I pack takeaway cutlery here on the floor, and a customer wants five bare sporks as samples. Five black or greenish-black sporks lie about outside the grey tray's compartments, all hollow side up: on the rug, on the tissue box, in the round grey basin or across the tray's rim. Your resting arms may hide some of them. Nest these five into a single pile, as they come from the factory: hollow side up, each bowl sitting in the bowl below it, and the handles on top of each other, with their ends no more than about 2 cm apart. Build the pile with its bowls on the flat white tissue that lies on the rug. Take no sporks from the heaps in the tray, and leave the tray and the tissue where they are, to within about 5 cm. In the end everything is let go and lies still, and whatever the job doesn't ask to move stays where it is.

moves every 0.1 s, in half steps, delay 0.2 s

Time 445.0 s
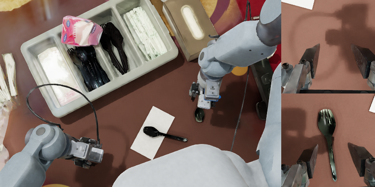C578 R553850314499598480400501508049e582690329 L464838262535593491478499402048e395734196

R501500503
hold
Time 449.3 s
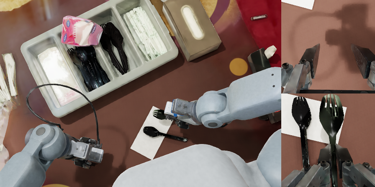C578 R527846298472596506521500598008e614713307 L464838262535593491478499402048e395734196

hold
R503500503
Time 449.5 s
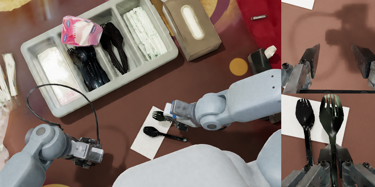C578 R526846296472596506522501597008e615714307 L464838262535593491478499402048e395734196

R503500503
hold
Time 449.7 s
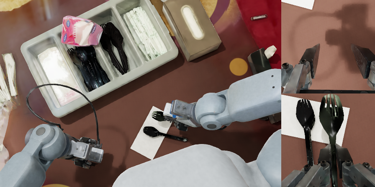C578 R526846297472596506522501597008e615713307 L464838262535593491478499402048e395734196

hold
hold
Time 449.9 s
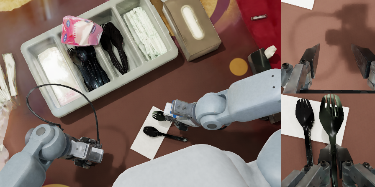C578 R527846297472596506523501597008e615713307 L464838262535593491478499402048e395734196

hold
R491506484
R480512467
R468524442498498499493
R463532432
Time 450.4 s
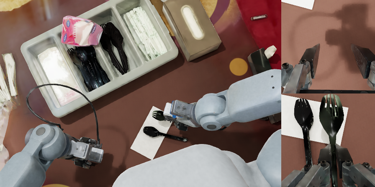C578 R526847296472596507523500597008e614715307 L464838262535593491478499402048e395734196

R471536445498496499493
R485536465e463528508
